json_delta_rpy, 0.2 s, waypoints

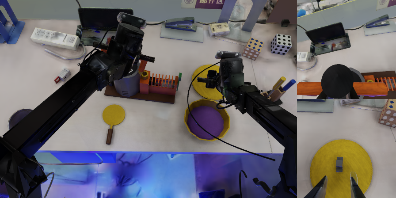R 476 -256 92, 71 -8 -70, -11 -99 -1, 33. L 488 58 249, 81 -3 -58, -19 -96 -21, 19. Camera -11 8 840, 47 -2 -88, -2 -100 1

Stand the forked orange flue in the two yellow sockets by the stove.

{"right": {"position": {"x": 4.0, "y": 1.9, "z": -2.0}, "rotation": {"roll": -0.4, "pitch": 0.6, "yaw": -1.2}, "grip": 0.39}, "left": {"position": {"x": 2.1, "y": 8.0, "z": -20.0}, "rotation": {"roll": -10.7, "pitch": -3.4, "yaw": 1.7}, "grip": 0.00}}
